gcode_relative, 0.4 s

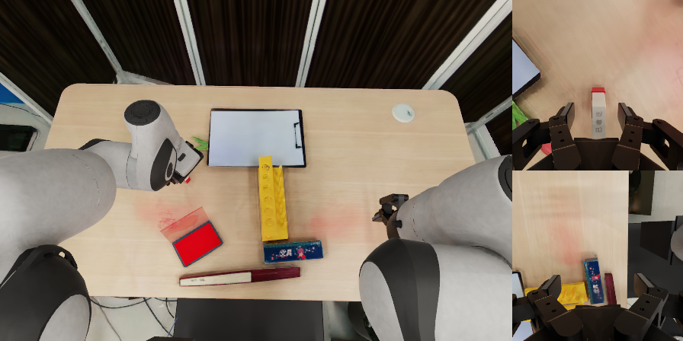R 328 -249 304, -1 2 -100, -100 1 1, 85. L 552 216 43, 0 0 -100, -84 55 0, 52. Camera 242 -18 867, 37 1 -93, 4 -100 0

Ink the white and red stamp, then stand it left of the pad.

T2 G91 G1 X0.0 Y0.0 Z1.0 A0.0 B0.0 C0.6 S12.0
